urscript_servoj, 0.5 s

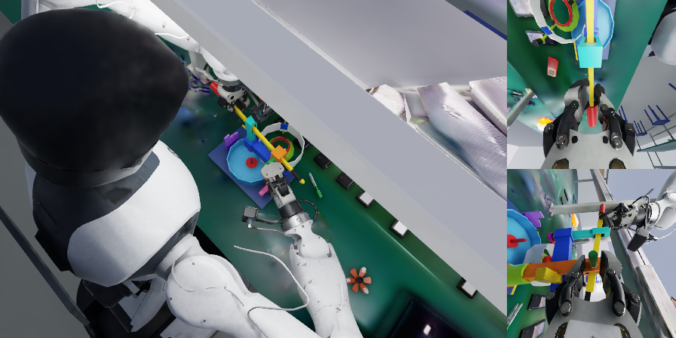R joints 18 -13 -56 -119 -110 43 -24, 310 -113 264, 30 95 9, 2 -10 99, 27. L joints -60 -76 44 -102 -32 -32 -55, 356 62 313, -1 -3 -100, -100 1 1, 8. Camera 54 -318 1131, 24 25 -94, 71 -70 0
servoj([0.3072, -0.2288, -0.9825, -2.0795, -1.9285, 0.7484, -0.4229]) # right
rq_move(199) # right
servoj([-1.0483, -1.3334, 0.7712, -1.7800, -0.5509, -0.5581, -0.9531]) # left
rq_move(238) # left

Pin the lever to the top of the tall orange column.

servoj([0.3759, -0.0436, -0.9901, -2.0818, -1.9529, 0.6230, -0.6243]) # right
rq_move(186) # right
servoj([-1.0496, -1.3341, 0.7705, -1.7811, -0.5495, -0.5566, -0.9531]) # left
rq_move(255) # left
